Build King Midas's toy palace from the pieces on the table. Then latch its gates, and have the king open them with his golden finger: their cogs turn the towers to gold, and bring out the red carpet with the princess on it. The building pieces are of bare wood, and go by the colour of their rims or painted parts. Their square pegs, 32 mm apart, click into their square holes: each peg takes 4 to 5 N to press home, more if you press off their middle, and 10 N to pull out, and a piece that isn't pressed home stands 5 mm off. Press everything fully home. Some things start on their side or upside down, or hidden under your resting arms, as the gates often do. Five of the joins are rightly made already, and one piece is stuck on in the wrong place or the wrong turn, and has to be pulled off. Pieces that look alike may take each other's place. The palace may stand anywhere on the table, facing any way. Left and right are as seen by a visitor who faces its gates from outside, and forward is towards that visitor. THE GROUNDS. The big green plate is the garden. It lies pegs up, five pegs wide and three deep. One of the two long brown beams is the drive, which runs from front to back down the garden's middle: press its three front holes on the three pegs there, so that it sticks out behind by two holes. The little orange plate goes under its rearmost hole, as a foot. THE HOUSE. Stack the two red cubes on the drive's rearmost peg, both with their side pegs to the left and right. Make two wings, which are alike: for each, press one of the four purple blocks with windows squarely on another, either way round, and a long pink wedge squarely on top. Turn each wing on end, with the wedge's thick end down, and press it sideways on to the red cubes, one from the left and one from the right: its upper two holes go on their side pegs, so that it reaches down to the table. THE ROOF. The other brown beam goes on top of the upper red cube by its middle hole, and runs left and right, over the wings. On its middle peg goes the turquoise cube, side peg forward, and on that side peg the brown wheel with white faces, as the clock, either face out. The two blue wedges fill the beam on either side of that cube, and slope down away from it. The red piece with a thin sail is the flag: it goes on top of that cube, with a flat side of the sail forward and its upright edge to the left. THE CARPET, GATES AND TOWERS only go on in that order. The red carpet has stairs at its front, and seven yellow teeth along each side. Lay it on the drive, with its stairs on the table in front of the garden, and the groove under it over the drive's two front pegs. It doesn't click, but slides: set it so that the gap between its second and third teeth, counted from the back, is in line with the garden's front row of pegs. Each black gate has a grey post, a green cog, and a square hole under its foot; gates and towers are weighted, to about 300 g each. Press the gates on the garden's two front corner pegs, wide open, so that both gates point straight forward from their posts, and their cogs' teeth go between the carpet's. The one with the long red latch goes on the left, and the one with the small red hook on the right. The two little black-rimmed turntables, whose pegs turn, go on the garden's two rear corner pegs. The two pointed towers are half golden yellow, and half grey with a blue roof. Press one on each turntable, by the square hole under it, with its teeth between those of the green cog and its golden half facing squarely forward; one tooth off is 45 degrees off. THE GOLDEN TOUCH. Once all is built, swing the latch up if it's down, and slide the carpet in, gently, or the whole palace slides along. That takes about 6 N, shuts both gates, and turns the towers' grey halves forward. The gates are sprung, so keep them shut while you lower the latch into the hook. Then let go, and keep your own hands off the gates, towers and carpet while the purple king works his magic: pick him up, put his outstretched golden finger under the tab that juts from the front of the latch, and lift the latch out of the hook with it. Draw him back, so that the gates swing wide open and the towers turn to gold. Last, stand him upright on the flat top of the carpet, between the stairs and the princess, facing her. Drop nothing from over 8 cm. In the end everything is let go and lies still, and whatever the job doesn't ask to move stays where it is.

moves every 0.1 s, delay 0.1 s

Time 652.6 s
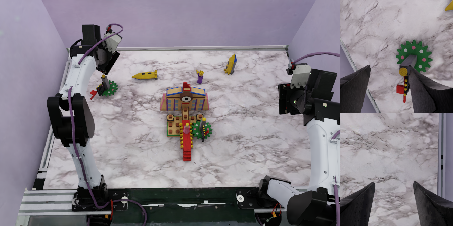C560 R608685369511571570599483502056 L432701426503577563583533456054

L501507480478515488500
L501507479480514488500
L501509475481513487500
L502509472481513486500
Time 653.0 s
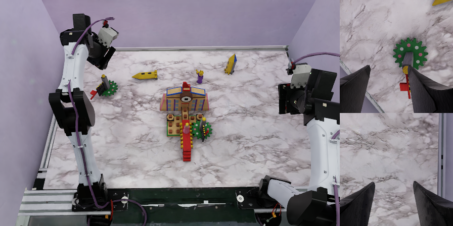C560 R608685369511571570599483502056 L431700428519583552580518442054

L502511472484511489500
L503514473487508491500
L505517473488506494500
L504511479491505496500
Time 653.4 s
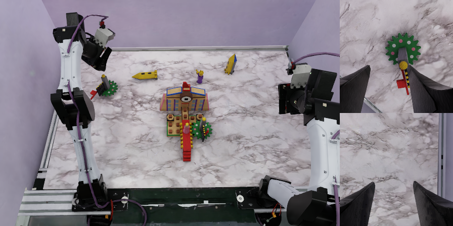C560 R608685369511571570599483502056 L431703425530586542576505435054

L502502484495503498500
L501499486497503498500
L500499487497502499500
L499497488497502499500
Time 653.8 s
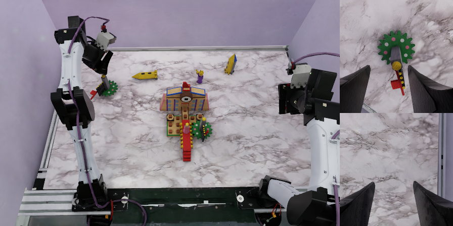C560 R608685369511571570599483502056 L432706423533587537575500434054

L498492491
L499491491
L499493490
L499496489
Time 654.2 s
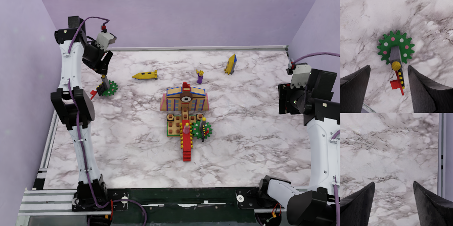C560 R608685369511571570599483502056 L432705423533587538575500434054

L499496489
L499497489498502499500
L499497489498502499500
L499497489498502499500
L499496489
L498495490
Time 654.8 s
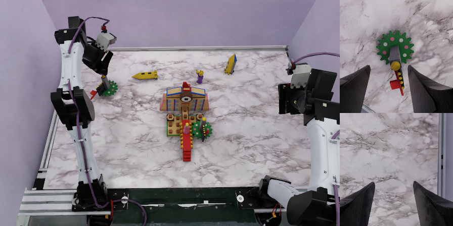C560 R608685369511571570599483502056 L432706423533587537575500434054

L498494491
L498491492
L498491492
L498491492
L498491492
L498491492
L498491492
L498491492
L498491492
L499491492
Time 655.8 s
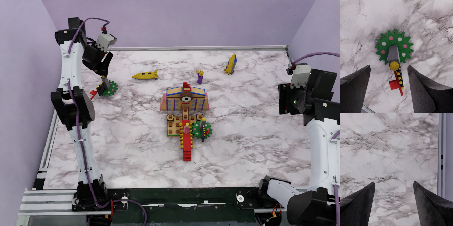C560 R608685369511571570599483502056 L432706422534587536574499433054

L499491493
L500491493
L500491493
L500498494500495500500
L500504494500490500500
L501508496501485501500
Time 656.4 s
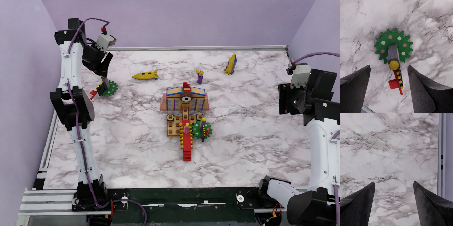C560 R608685369511571570599483502056 L432708421534588534575497434054

L499506503504482502500
L498504508507480504500
L497505510507479504500
L498506510506484504500
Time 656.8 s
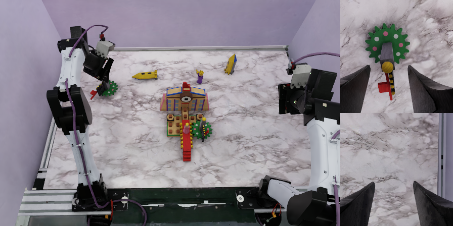C560 R608685369511571570599483502056 L432714419530588537584494446054

L499505510506489504500
L498506509505493504500
L497507505504495504500
L498506504504497504500
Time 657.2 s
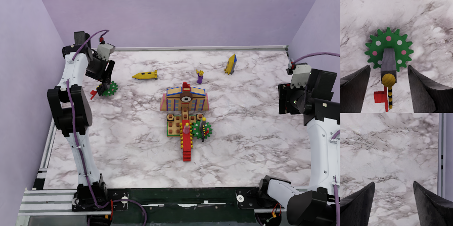C560 R608685369511571570599483502056 L432720420525588541588496454054

L499507503504498503500
L499506503504498503500
L499503503504498503500
L499500504504498503500
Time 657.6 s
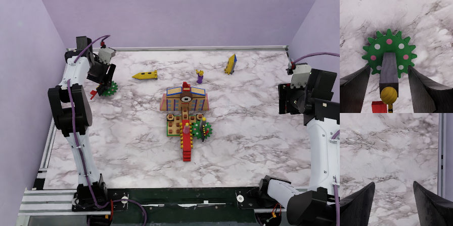C560 R608685369511571570599483502056 L432725420525588541589496454054

L499496503504498503500
L499496502503498503500
L499498501502498503500
L499500501502498503500
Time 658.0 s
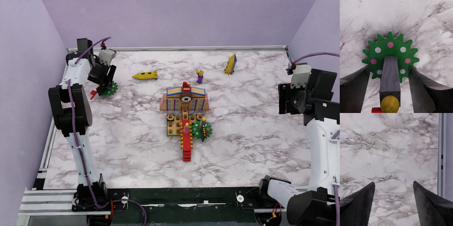C560 R608685369511571570599483502056 L432727421525587542589497454054

L499501500502498503500
L499501499502498503500
L499498500501498503500
L499494501502498503500
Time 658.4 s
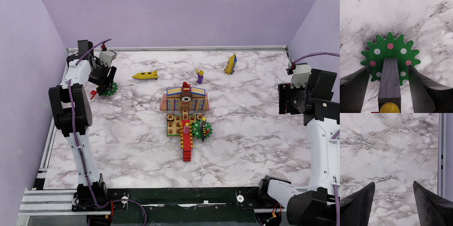C560 R608685369511571570599483502056 L432729421525587543589497454054

L499492501502498503500
L499493501502498503500
L499493501502498503500
L499493501502498503500
L499493500501498503500
L499493500501498503500
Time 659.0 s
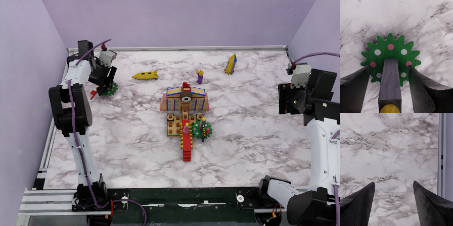C560 R608685369511571570599483502056 L432729421525587543589498454054

L499493500501498503500
L499493500501498503500
L499493500501498503500
L499493500501498503500
L500493500501498503500
L500493500
L500494500
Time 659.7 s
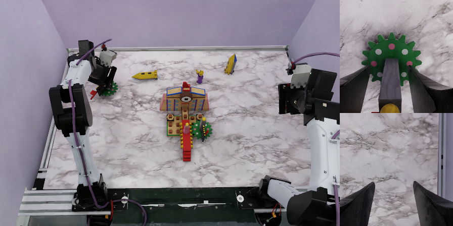C560 R608685369511571570599483502056 L431729421522587543589499455054

L499497499
L499498499
hold
hold
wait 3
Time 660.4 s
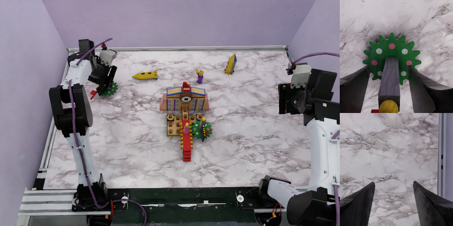C560 R608685369511571570599483502056 L431728421521587544590500456054

hold
hold
hold
hold
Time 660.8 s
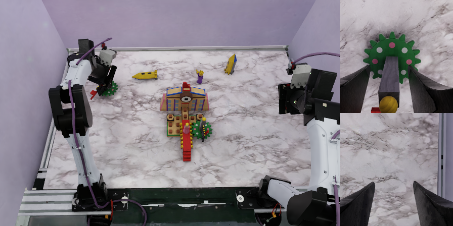C560 R608685369511571570599483502056 L431727421521587544590501456054

hold
hold
L500501500500500500460
L500501500500500500460
L500501500500500500460
